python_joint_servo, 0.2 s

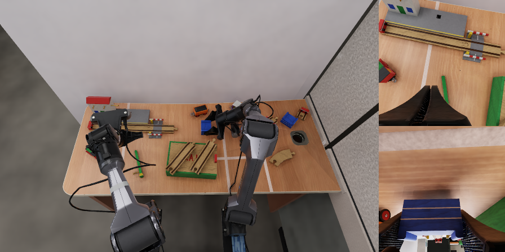R joints -11 122 -74 49 66 52, 381 -78 32, 1 70 -72, -100 3 1, 56. L joints 28 63 -53 -8 59 19, 243 245 201, 45 8 -89, 17 -98 0, 1. Camera -130 13 921, 50 -1 -86, -2 -100 0
right.servo_j([-0.201, 2.135, -1.292, 0.863, 1.155, 0.910])
right.gripper.move(0.056)
left.servo_j([0.480, 1.106, -0.928, -0.133, 1.033, 0.329])
left.gripper.move(0.001)

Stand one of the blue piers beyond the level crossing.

right.servo_j([-0.198, 2.147, -1.280, 0.873, 1.136, 0.890])
right.gripper.move(0.042)
